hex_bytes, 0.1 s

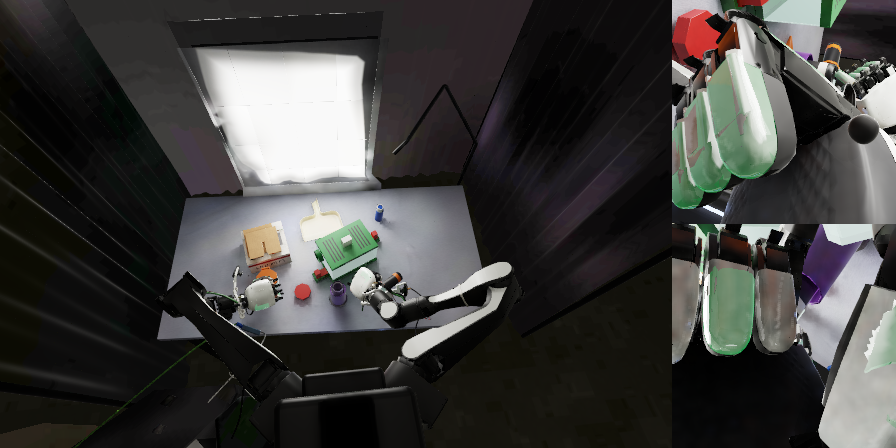R 104 1162 415, -6 98 -18, 63 -11 -77, 33, tips 48 100 70, 48 42 73, 23 73 8, 36 71 -7, 49 71 -22. L -274 1217 436, 16 98 11, 95 -19 26, 32, tips 27 -102 76, 27 -42 79, 18 -73 13, 35 -70 1, 50 -70 -13. Camera 1280, -2 86 51, 100 2 0

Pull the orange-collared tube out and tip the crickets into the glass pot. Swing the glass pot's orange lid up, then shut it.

83782182C81181A82AFFF8008008008008008008008008008008008008008008007F37F980480C7F880D989800800800800800800800800800800800800800800800
